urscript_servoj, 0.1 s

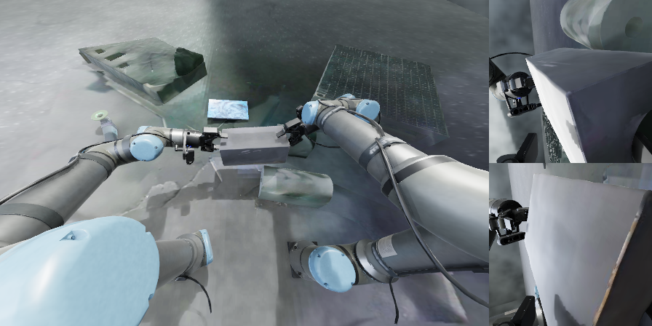R joints -87 -104 -98 -103 151 -33, 467 -176 280, -31 86 -42, 5 -43 -90, 88. L joints -70 -89 -121 -93 20 219, 471 63 272, 11 -94 -31, 1 31 -95, 87. Camera 92 -11 775, 47 -2 -88, -1 -100 1
servoj([-1.5221, -1.8183, -1.7142, -1.7970, 2.6274, -0.5743]) # right
rq_move(0) # right
servoj([-1.2298, -1.5581, -2.1164, -1.6246, 0.3555, 3.8153]) # left
rq_move(1) # left

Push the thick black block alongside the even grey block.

servoj([-1.5251, -1.8136, -1.7177, -1.7913, 2.6280, -0.5734]) # right
servoj([-1.2370, -1.5564, -2.1177, -1.6084, 0.3482, 3.8037]) # left
